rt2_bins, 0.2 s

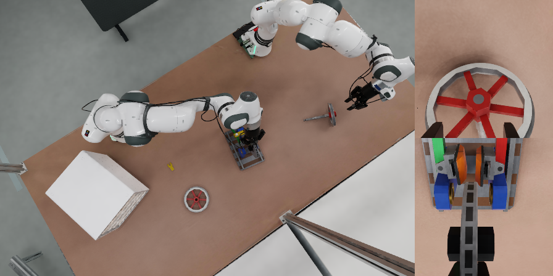R 518 41 245, 47 -8 -88, 18 98 1, 13. L 632 647 168, 4 -44 -90, 76 -57 31, 52. Camera 547 -258 1466, -16 9 -98, 56 83 -1

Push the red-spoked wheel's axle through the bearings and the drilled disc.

0 127 128 123 128 128 128 255 128 128 128 128 128 128 106
